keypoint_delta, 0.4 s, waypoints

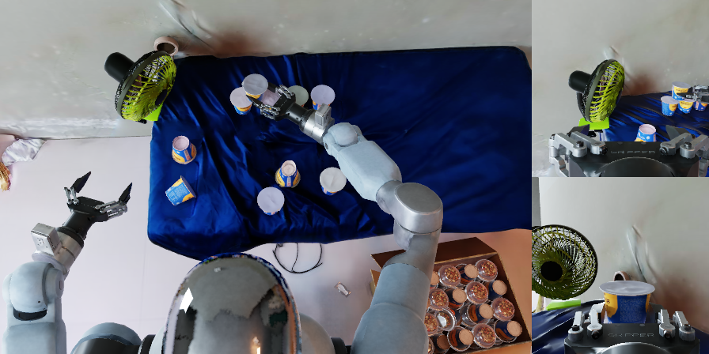R -27 1065 747, -82 3 58, 58 -1 82, 57. L -355 950 421, 27 31 91, 96 -2 -28, 104. Camera 1159, 0 91 41, 100 0 0

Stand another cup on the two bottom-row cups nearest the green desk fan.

R500498500486504480514504520
